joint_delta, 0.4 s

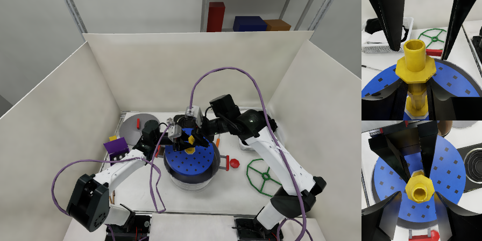R joints 39 98 119 -66 -26 -30, 279 -5 354, 21 74 -63, 97 -21 8, 50. L joints -26 84 57 26 63 8, 290 4 298, 2 -100 -1, -99 -2 -12, 24. Camera -75 35 873, 65 4 -76, 3 -100 -2

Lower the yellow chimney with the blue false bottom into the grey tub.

R500502485519500513499 L500500500501500500476
